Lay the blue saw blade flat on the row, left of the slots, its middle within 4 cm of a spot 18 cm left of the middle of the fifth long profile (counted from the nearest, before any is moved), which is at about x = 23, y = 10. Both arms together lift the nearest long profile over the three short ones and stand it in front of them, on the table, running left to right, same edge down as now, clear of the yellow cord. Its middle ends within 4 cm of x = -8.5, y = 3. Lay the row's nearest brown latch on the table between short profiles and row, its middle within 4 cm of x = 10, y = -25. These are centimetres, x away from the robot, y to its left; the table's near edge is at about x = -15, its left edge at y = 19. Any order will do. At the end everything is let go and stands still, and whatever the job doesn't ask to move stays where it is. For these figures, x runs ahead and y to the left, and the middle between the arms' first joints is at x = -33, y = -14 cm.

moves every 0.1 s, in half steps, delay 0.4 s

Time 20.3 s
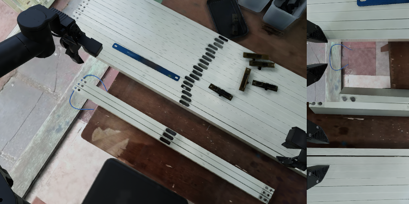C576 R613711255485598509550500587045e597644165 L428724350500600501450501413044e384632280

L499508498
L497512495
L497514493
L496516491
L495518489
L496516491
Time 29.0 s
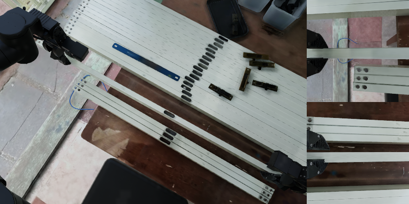C576 R594713239480598510550501587018e597635147 L413713341495600501451499413018e372625270

R440498471 L440494471
R440500471 L440496471
R437500470 L438496472
R437498470 L438494472
R440500471 L438496472
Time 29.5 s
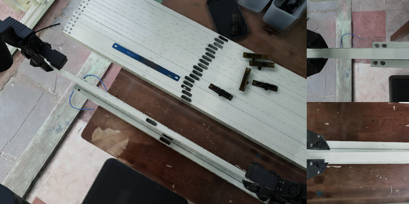C576 R578713231480598510550501587018e597630142 L397713334495600501451499413018e364621260

R438502472 L437498470
R437502470 L438498472e487470468
R450524477 L450520477e495478485
R465542486 L464538484
R471546485 L472540487
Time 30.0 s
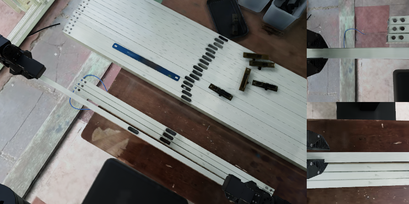C576 R562713223481598510550501587018e597629141 L381713326496600502451499413018e359617251

R477534489 L479530492
R489528494 L490524498
R496526500 L497522504
R498524501 L500520504
R499520503 L500514504
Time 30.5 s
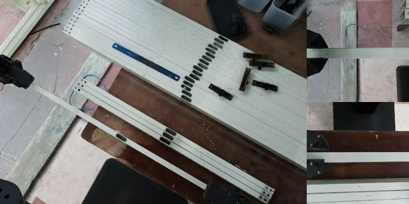C576 R553721219481598510550501587018e596634141 L372721321496600501451499413018e358614249

R501516502 L500512504
R501514502 L502510504
R501514502 L502510504
R499512503 L500508504
R499510503 L501506506
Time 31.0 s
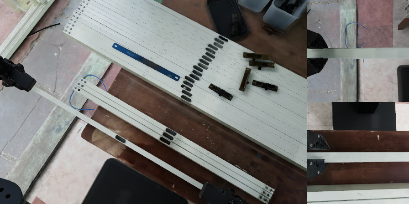C576 R552727218481598510550501587018e595638142 L371726321496600501451499413018e359616250

R499506503503500501519 L501502506503500501519
R499502503503500501519 L501498506503500501519
R503500501502500499516 L502498504502500499516
R505500502502500499507 L502498504502500499507
R504500503
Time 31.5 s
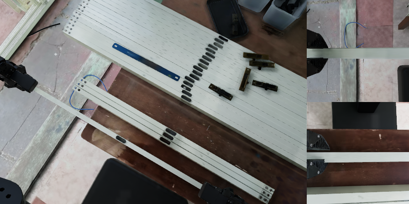C576 R552729218480597510550501587019e595639142 L371728321495600502452499412019e359617251

R504500503
hold
hold
hold
hold
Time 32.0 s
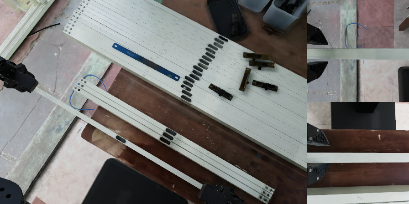C576 R552729219480597511550500587036e595637142 L372728322496600502452500413035e359616250

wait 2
R500472500 L500478500
R500444500 L500456500
R504416518499500498525 L502430504
R507402534500500496525 L504416503
R506434564505500496518 L504432505
R505472577502498495506 L504454505
R500492575 L504464500
R499494549 L503476501
R504496551498500496500 L503492501
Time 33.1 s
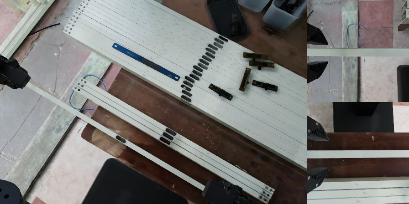C576 R553712224482598510550500586059e596637147 L371713322495600503452500412035e357612246

R505498562497500495500 L504500498
R503496576499500494500
R502496547
R503496549499500498500
R506498561496500497500
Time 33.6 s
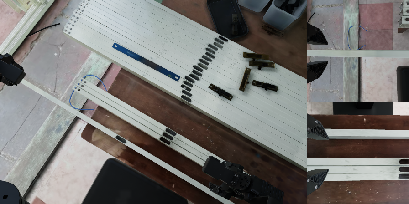C576 R554711239485599508550501587060e597644164 L371709322495600503452500412035e357611244

R504496575497498495500
R502496547
R502496547498500496500
R505500562
R504496575498500496500
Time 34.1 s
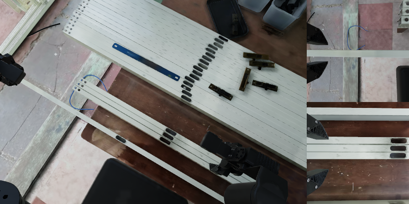C576 R555711255488599506550500587060e595645180 L371709321496600503452500412035e357611244

R504496547
R502496547498498496500
R504498560497498495500
R503496573497500495500
R502498547
